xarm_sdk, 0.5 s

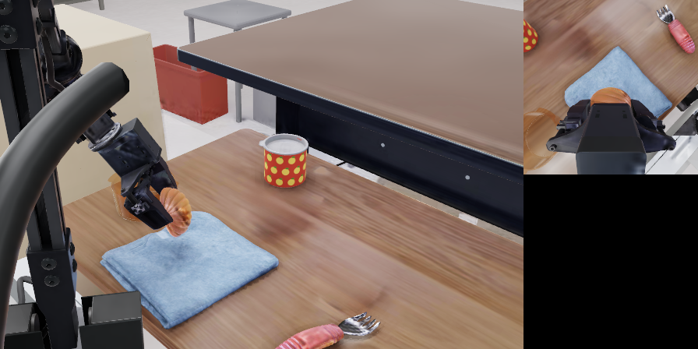R 195 132 84, 37 -34 -86, -72 -69 -4, 51. Camera -120 -294 418, 65 57 -50, 66 -75 0
arm.set_servo_cartesian([194.7, 132.4, 84.3, -177.5, -30.4, -47.4])
arm.set_gripper_position(770)

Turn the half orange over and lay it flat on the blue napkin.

arm.set_servo_cartesian([194.6, 135.1, 66.1, -177.7, -59.9, -46.7])
arm.set_gripper_position(151)
